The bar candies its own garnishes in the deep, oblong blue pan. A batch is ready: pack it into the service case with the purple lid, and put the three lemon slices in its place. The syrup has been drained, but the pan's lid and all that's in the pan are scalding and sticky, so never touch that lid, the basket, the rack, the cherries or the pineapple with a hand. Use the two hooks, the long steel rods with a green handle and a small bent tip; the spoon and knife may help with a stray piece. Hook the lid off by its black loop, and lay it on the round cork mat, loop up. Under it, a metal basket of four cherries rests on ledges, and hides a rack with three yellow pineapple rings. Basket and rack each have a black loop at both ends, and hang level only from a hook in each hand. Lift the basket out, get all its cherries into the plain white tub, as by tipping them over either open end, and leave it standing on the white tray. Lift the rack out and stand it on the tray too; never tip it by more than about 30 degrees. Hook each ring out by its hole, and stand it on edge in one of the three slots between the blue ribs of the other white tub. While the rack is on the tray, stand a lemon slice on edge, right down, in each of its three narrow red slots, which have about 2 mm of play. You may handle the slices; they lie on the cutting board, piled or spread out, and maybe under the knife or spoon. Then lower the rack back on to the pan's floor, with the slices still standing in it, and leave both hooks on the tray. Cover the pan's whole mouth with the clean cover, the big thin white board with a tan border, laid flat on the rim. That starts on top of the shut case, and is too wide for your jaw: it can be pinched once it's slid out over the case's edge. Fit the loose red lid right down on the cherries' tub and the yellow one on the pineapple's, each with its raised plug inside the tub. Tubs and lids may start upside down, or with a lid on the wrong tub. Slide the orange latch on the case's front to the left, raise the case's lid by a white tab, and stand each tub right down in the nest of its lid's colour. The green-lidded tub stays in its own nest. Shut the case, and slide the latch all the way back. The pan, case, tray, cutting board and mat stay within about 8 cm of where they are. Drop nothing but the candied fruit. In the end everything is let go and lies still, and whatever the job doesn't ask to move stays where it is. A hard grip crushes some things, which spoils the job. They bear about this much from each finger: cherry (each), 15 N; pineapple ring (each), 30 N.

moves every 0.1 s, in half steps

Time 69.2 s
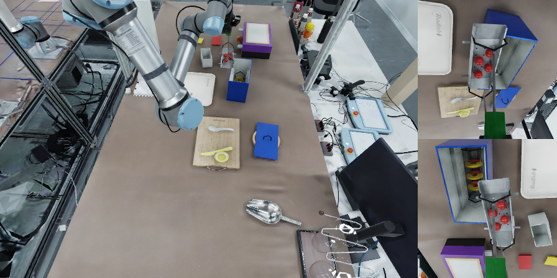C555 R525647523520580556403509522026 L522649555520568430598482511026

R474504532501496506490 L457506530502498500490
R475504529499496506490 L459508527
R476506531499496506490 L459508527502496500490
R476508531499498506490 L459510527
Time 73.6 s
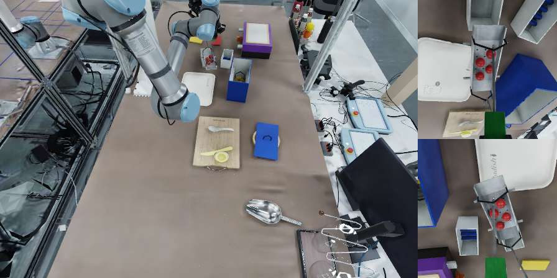C555 R507669547507583556402495520026 L491672576531569434595482526026

R495508505 L495510505
R495508507 L495512507
R495510507 L493512507
R495510507 L493512507
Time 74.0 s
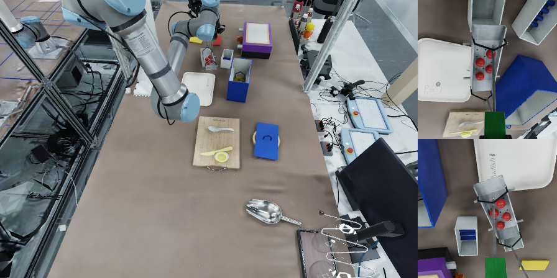C555 R506669547507583556402494520026 L491672577531569434595482526026

R495508505 L495510505
R497506504 L497508504
R496504502 L498508502
R496504502 L498506502
R496504502 L498506502
R498504502 L498506502
R498504502 L498506502
R498504502 L498506502
L498504502
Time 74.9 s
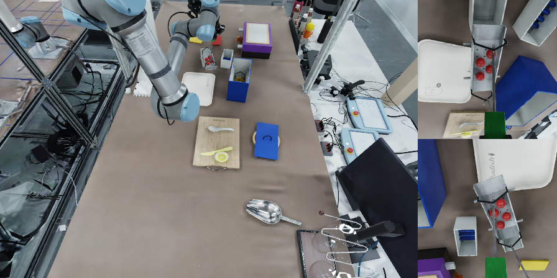C555 R506670548506583556402494520026 L490673577531569434595482526026

L498504502
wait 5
R499488504 L501502504
R499478510 L501504508
R498468516 L499506510
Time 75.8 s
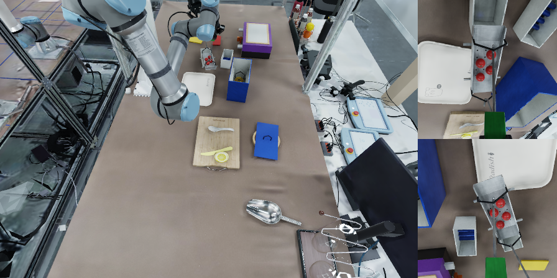C555 R506669549506583556402494520026 L490674578531569434595482526026

R498464518 L500506512
R498464518 L500504512
R498464516 L499504510
R500472512 L499502508
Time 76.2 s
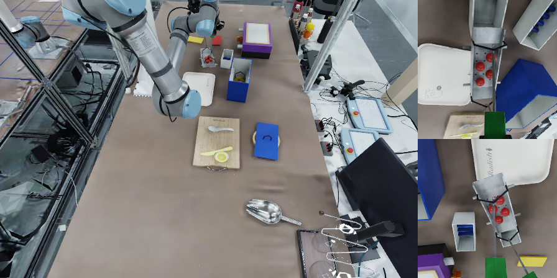C555 R505666551506583556402494520026 L490674579531569434595482526026

R499474510 L499500506
R499474510 L499500506
R499476510 L499500506
R499476510 L499498506
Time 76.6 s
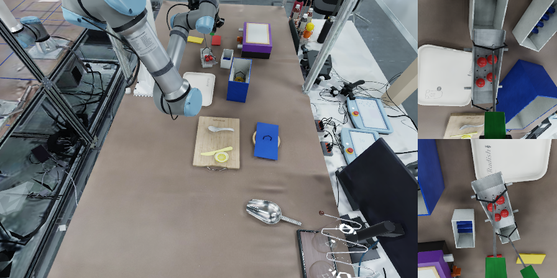C555 R505663552506583556402494520026 L490675580531569434595482526026

R501478510 L499498506
R501480510 L499498504
R501482508 L499498504
R501482508 L499496504
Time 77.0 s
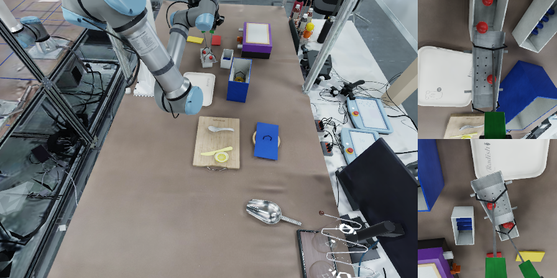C555 R505661554506583556402494520026 L490675581531569435595482526026

R501484506 L499496504
R501486506 L500496502
R501486506 L500496502
R501488504 L500496502
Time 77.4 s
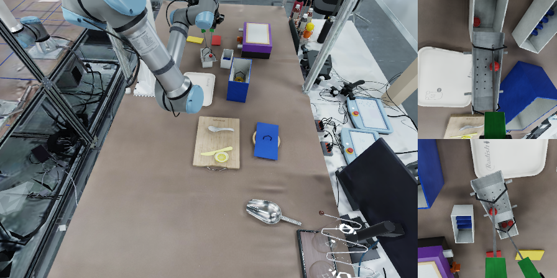C555 R505660555506583556402494520026 L489675581531569435595482526026

R501488504 L500496502
R501490504 L500496502
R501490504 L500496502
R501490504
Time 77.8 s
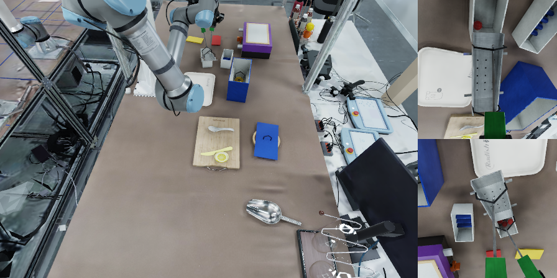C555 R504658555506583556402494520026 L489675582531569435595482526026

R501490504
R501492504 L500496500
R501492504 L500498500
R501492504 L500498500
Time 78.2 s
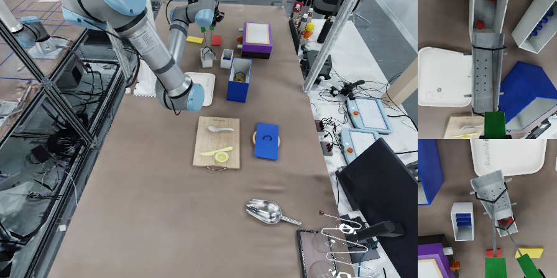C555 R504658556506583556402494520026 L489674582531569434595482526026

R501492504 L500500502
R501492504
R501492504
R500494502
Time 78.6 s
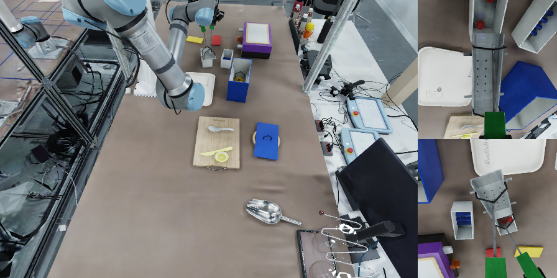C555 R504657557506583556402494520026 L489674582531569434595482526026

hold
hold
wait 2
R495496489 L495496493
R487494479 L492490485
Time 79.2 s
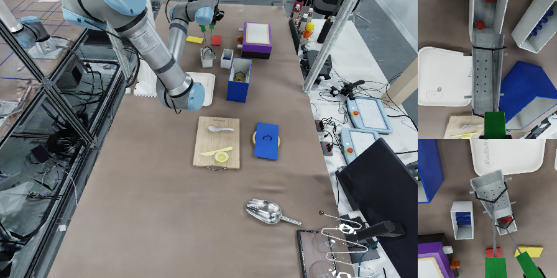C555 R504656557506583556402494520026 L489674582531569434595482526026

R482490470 L489484479500502502490
R479492464 L487478473
R477494463502500498490 L486478471500506502490
R475498461 L484480470501506504490
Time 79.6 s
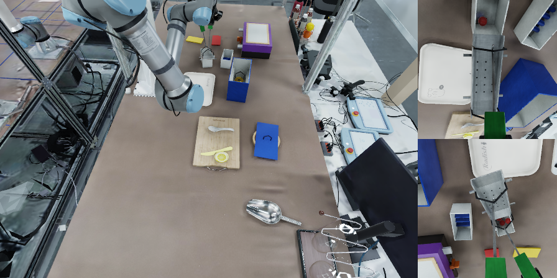C555 R502655554506583556402494520026 L488673580530569434595483525026

R473500459 L484482468501506504490
R473502463 L486484470501506504490
R473506463 L486488470498506502490
R473512463500500498490 L486492470498506502490
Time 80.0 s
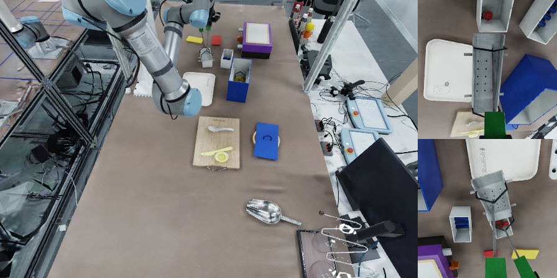C555 R499654549507582557402495520026 L486671576527570434596485523026

R473516461 L486496470498506502490
R473516465 L486500471
R473518465 L486504471
R473520465502500498490 L486508471501504504490
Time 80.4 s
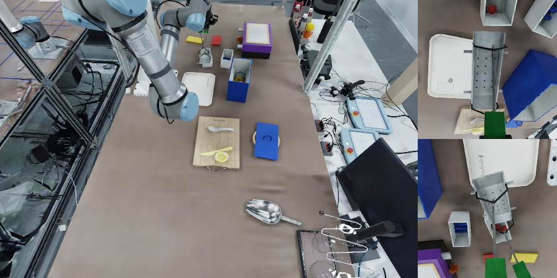C555 R496656544508582556402496520026 L485670572525570433597486521026

R473522465 L486510471
R473522465 L488510471501506504490
R473522465500500498490 L486510470501506504490
R473524465 L486512470501506504490
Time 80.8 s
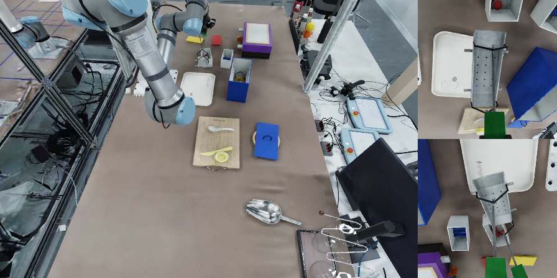C555 R493659540509582557402496520026 L483671569523570432597487519026

R473524465499500496490 L486512470
R476524467 L486512471
R474526467 L486514470500504502490
R474526467 L486514470
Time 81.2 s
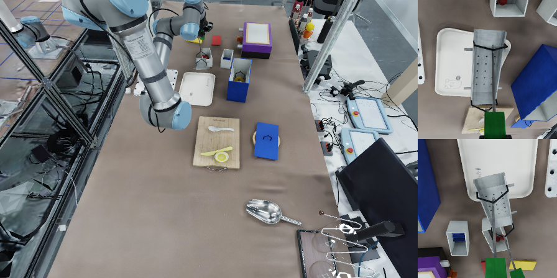C555 R490661536510582557402498520026 L482673565521570432598488517026

R474528467500502498490 L488514469500504502490
R474526469 L488514469
R474526467 L488514469501504504490
R474526467502502498490 L486514470
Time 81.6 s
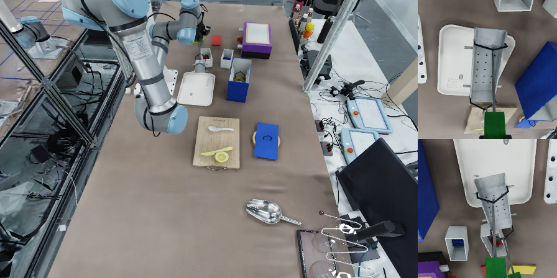C555 R487665532511582556402498521026 L481674562519571432598489516026

R474526467 L486516470
R474526469 L486516470501504504490
R474526469500500498490 L486516470
R474526467 L486514470
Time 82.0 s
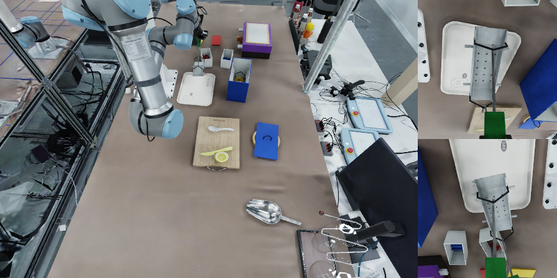C555 R484668529512582557402499521026 L479676558517571432598490515026

R474526467499502496490 L486514470501504504490
R474526467 L486514470
R474526467 L486516470
R474526467 L486516470501504504490
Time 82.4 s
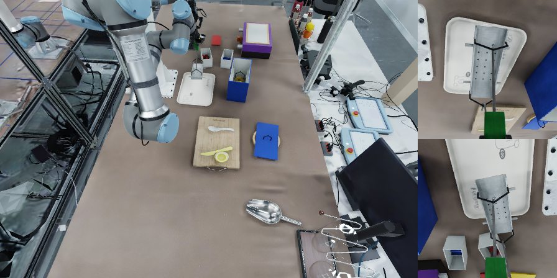C555 R481671525513582556402501522026 L478678555516571431599491514026

R474526467 L486516470
R476526469 L486516471
R474526467500500498490 L486514470498504502490
R474526467 L486514470
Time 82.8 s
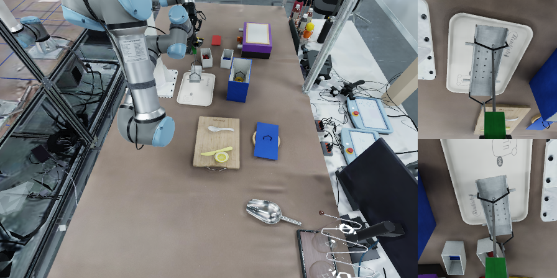C555 R478674521514582556403501522026 L476679551514571431599493513026

R474526467499502496490 L486514470499504504490
R474524467 L486514470
R474524467 L486514470
R474526467 L486516470501504504490
